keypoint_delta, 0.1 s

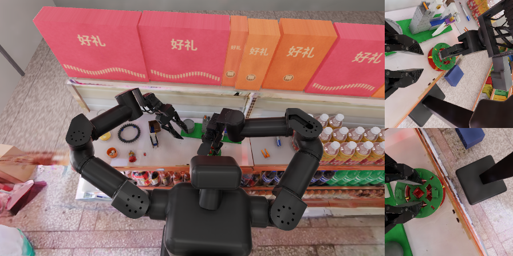R 100 1033 500, -1 100 0, -89 -1 45, 40. L -38 958 555, 61 73 -32, -62 18 -76, 32. Camera 1088, 1 85 53, 100 -1 0

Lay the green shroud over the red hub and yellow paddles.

R500506500491499504511500494 L500500500497501497503499504
